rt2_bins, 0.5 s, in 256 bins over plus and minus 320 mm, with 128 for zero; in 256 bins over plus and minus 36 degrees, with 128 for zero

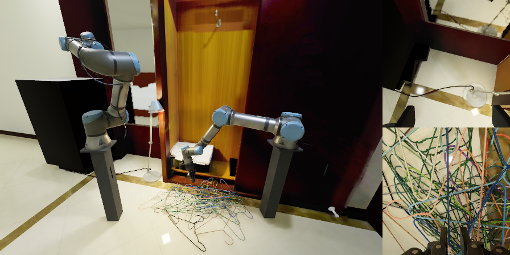R 158 -13 224, -26 -24 -94, 88 -46 -13, 18. L 380 710 1082, 49 0 -87, 1 -100 0, 88. Camera -946 46 1149, 93 -3 -35, -3 -100 1

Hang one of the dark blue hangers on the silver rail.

0 119 120 96 129 130 129 204 128 128 128 128 128 128 0
